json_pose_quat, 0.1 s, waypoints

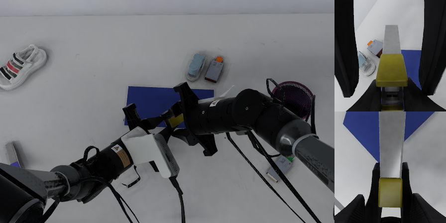R 350 -6 104, 27 59 -76, -71 -41 -57, 37. L 365 4 72, 66 -69 -30, -71 -44 -55, 18. Camera 1 8 868, 44 0 -90, -1 -100 0
{"right": {"position": [0.350, -0.006, 0.104], "rotation": [0.343, -0.840, 0.420, 0.012], "gripper": 0.037}, "left": {"position": [0.365, 0.004, 0.072], "rotation": [0.058, 0.610, -0.526, 0.589], "gripper": 0.018}}

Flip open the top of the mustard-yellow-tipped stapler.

{"right": {"position": [0.350, -0.006, 0.101], "rotation": [0.340, -0.840, 0.422, 0.015], "gripper": 0.031}, "left": {"position": [0.365, 0.004, 0.073], "rotation": [0.057, 0.607, -0.528, 0.591], "gripper": 0.004}}
